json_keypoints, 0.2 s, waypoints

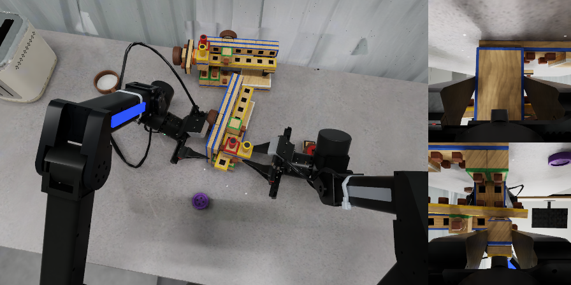R 355 -68 136, 22 95 -24, -97 22 0, 31. L 398 33 63, -21 -83 -51, 97 -24 -1, 63. Camera 134 1 757, 37 3 -93, 8 -100 0
{"right": {"points": [328.9, -181.0, 164.9, 379.8, -73.3, 135.7, 330.1, -61.9, 135.6]}, "left": {"points": [423.7, 133.5, 123.7, 438.8, 23.4, 62.2, 357.9, 43.1, 63.3]}}

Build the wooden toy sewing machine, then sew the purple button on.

{"right": {"points": [328.8, -181.2, 162.5, 365.5, -70.7, 131.8, 346.0, -66.0, 131.8]}, "left": {"points": [422.9, 133.6, 120.4, 418.0, 30.0, 56.3, 376.7, 40.1, 57.3]}}
